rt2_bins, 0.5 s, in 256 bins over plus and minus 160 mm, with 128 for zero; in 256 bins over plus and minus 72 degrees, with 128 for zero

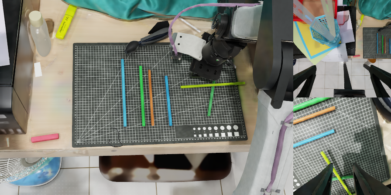R 421 -231 68, 15 20 -97, 94 -32 8, 33. L 272 268 452, 47 2 -88, 3 -100 -1, 90. Camera -2 -1 845, 40 -12 -91, -5 -99 11

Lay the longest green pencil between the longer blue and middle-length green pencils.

0 126 110 105 127 131 155 160 128 128 128 128 128 128 0
